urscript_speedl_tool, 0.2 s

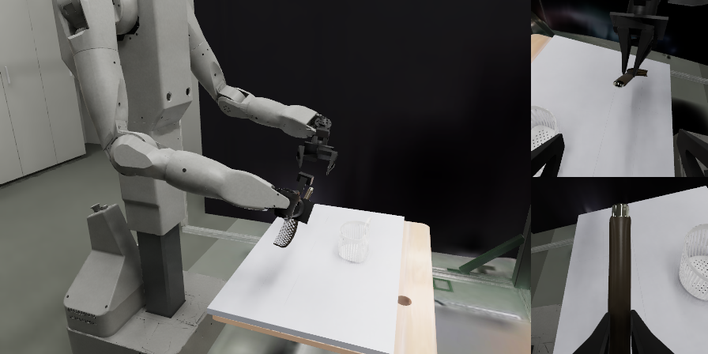R 108 514 1112, 27 47 84, 89 21 -40, 16. L 166 433 1265, -22 47 -85, -97 -17 16, 90. Base. Camera 715, 0 34 94, 100 0 0

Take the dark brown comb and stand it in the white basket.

speedl(in_tool([0.085, -0.031, 0.116, 0.29, 0.18, -0.24]), a=5) # right
rq_move(255) # right
speedl(in_tool([0.034, -0.003, 0.044, -0.49, 0.09, 0.21]), a=5) # left
rq_move(2) # left
set_base([0.000, 0.000, 0.00])
